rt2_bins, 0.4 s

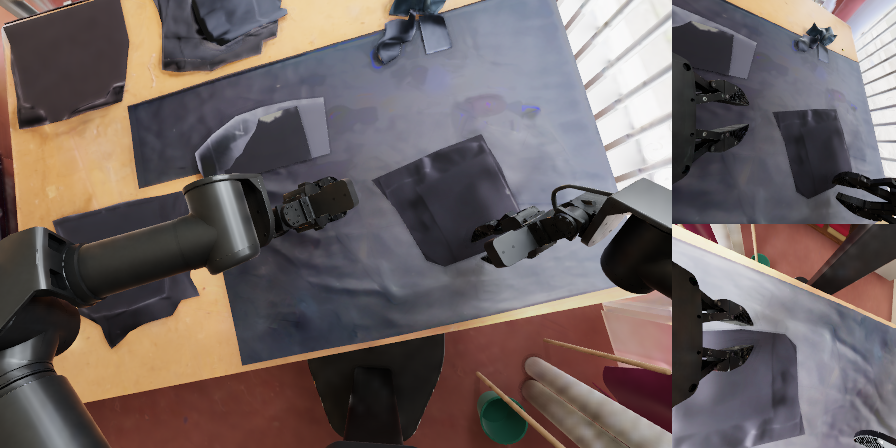R 342 -238 34, -17 31 -93, 89 46 0, 36. L 450 82 79, 35 -36 -86, -91 -34 -23, 36. Camera 303 3 815, 11 11 -99, 2 -99 -11

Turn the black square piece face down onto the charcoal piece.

0 130 124 128 131 130 129 167 119 112 126 128 131 128 167
